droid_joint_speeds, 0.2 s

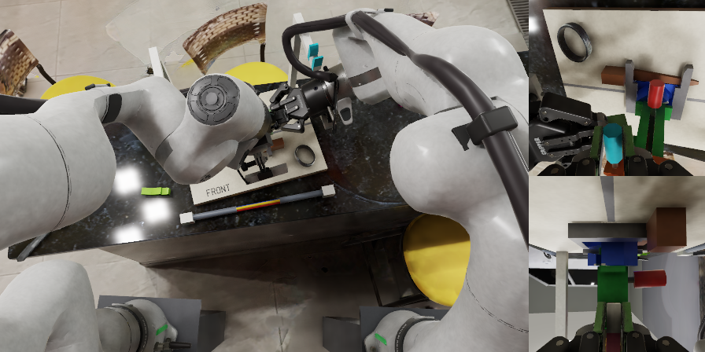R joints 20 34 -8 -113 76 104 37, 494 30 106, -28 88 -40, -96 -30 1, 12. L joints -71 -7 42 -151 21 165 114, 433 28 173, 32 -17 -93, -28 92 -27, 16. Camera 75 5 917, 32 2 -95, 4 -100 -1

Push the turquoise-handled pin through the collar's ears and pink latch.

[0.00, 0.00, 0.00, 0.00, 0.00, 0.00, 0.00, 1.00, -0.04, 0.04, 0.07, 0.05, -0.13, 0.00, 0.16, 1.00]
